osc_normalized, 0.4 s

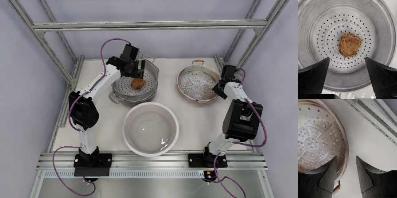R 373 -421 106, 44 -36 -82, -71 -70 -8, 41. L 442 91 208, 62 -13 -77, -19 -98 1, 84. Camera -165 -16 953, 51 2 -86, 1 -100 -2

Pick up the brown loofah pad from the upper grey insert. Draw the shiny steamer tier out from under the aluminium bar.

[0.047, -0.038, -0.139, 0.000, 0.006, 0.007, 0.05, -0.009, -0.032, 0.002, -0.003, -0.003, -0.206, -1.00]
